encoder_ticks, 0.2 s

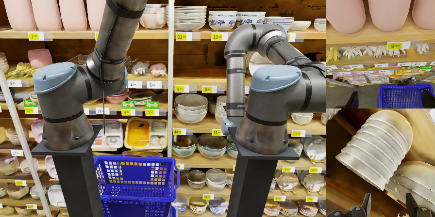R joints -89 -168 -128 91 109 135, 519 -343 -99, 86 34 -39, -51 66 -55, 52. L joints -45 -52 -109 -86 71 42, 371 363 440, 49 2 -87, -2 -100 -3, 88. Camera -575 -18 399, 90 3 -44, 3 -100 0
1037,142,592,3089,3286,3583,52,1534,1451,803,1074,2858,2526,88

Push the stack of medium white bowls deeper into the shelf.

1027,149,557,3113,3288,3610,52,1534,1451,803,1074,2858,2526,88
